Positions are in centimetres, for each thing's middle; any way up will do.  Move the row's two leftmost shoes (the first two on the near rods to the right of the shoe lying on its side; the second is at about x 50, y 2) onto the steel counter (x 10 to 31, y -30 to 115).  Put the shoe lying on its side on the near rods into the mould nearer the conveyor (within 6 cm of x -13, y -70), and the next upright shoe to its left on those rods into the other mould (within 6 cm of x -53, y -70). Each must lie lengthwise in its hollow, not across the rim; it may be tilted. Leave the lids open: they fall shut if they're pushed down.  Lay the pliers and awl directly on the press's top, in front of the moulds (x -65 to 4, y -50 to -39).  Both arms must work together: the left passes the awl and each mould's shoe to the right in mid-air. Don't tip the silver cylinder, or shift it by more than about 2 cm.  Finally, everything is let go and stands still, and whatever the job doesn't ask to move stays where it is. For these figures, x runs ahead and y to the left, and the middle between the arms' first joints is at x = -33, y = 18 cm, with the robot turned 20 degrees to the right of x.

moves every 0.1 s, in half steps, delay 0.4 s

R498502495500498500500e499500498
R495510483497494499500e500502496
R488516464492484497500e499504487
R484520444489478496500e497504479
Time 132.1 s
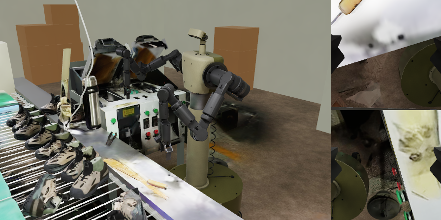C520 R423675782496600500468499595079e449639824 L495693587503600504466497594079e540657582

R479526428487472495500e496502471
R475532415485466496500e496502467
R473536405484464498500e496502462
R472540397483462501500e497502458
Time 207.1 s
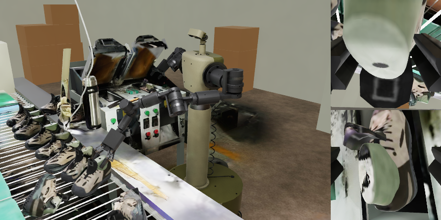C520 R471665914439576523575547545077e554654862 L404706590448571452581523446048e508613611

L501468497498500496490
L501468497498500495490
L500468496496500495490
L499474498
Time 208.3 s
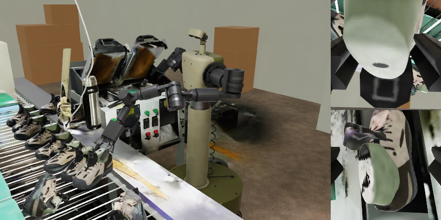C520 R471665914439576523575547545077e554654862 L405694589452572450582516445048e507605610

hold
L500498504e500502504
L500496520500502500490e499494507
L502494539501504502490e498484510
L504490559501508502490e498474510
L510486572501512502490e500466509
L519486579502512504490e500458511
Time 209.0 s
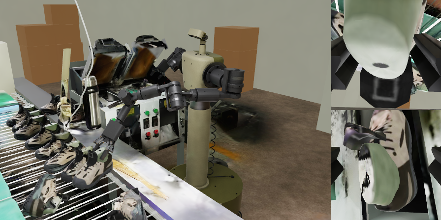C520 R471665914439576523575547545077e554654862 L405694589452572450582516445048e507604610

L529486581501512502490e502454514
L539488583498514501490e502452519
L550490579499514503490e504448520
L561492569498514501490e508444518
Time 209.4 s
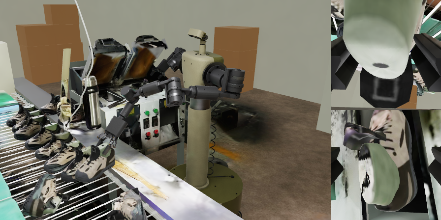C520 R471665914439576523575547545077e554654862 L407692602448572454578518440048e507599612

L572494558497514499490e510444522
L579498546497512499490e512446523
L585500530495510498490e514448522
L588498516494510496490e514450522
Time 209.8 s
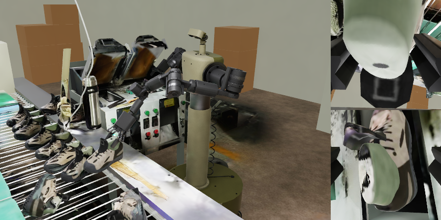C520 R471665914439576523575547545077e554654862 L417690620443571459572520433048e508588616

L588498505494508496490e516452521
L583498494494506496490e516458521
L579498487494506496490e516462517
L569498483e515468515
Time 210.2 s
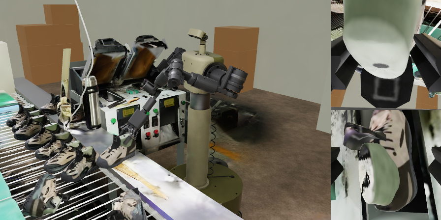C520 R471665914439576523575547545077e554654862 L434691628441571463567518428048e510577620

L555496482497502497490e512476512
L542496486e509482509
L524498490e505490507
L507498495e502498504
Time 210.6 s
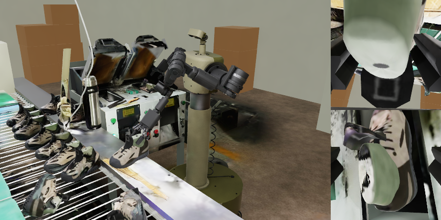C520 R471665914439576523575547545077e554654862 L452690627441572463564514425048e513569624

hold
hold
hold
hold
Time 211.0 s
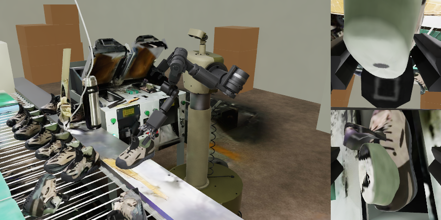C520 R471665914439576523575547545077e554654862 L459690625441572463564512424048e515566626

L502512499
L502524499
L500530500e479544472
L500520500e480546459
L505520502
L507522506
L507520506e487542475
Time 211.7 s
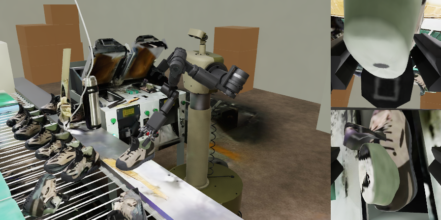C520 R471665914439576523575547545077e554654862 L459693625441572462564512424048e514568626

L507518506e486548463
L504512500499500498530
L501504502499500498530
L500500500500500500529
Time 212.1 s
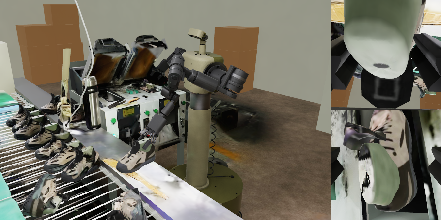C520 R471665914439576523575547545077e554654862 L460697625441572462564512424048e511575622

L503502501500500500512
hold
hold
hold
